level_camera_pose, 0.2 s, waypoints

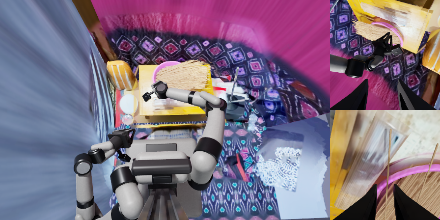R -11 1094 460, 11 99 8, -51 -1 86, 21. L -153 863 176, 45 62 65, -86 50 12, 36. Camera 1196, 1 95 31, 100 -1 0
R497773365511599508449499586021 L462716294545562565414550512036

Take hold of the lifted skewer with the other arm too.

R499778368512599507450500587022
